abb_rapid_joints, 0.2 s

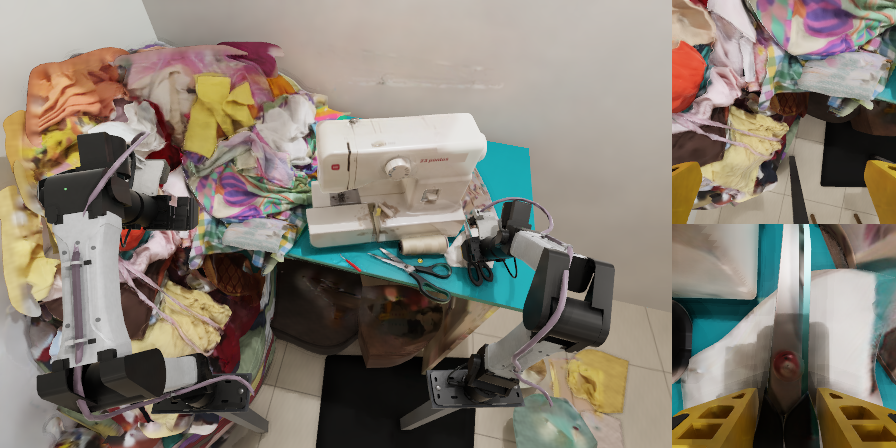R joints -17 93 49 -21 -11 -23, 345 -378 34, 45 8 -89, 15 -99 -1, 32. L joints 12 76 97 -83 6 11, 275 351 303, 48 0 -88, 0 -100 0, 94. Camera -140 27 888, 56 -2 -83, -2 -100 2
T_ROB_R: MoveAbsJ [-16.9,93.3,48.8,-21.3,-11.2,-22.6], vmax, fine, tool0;
T_ROB_R: g_MoveTo 31.8;
T_ROB_L: MoveAbsJ [11.7,76.4,97.1,-83.1,6.0,10.6], vmax, fine, tool0;
T_ROB_L: g_MoveTo 94.0;

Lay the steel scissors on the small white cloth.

T_ROB_R: MoveAbsJ [-16.9,93.4,48.8,-21.0,-10.7,-22.6], vmax, fine, tool0;
T_ROB_R: g_MoveTo 0.0;
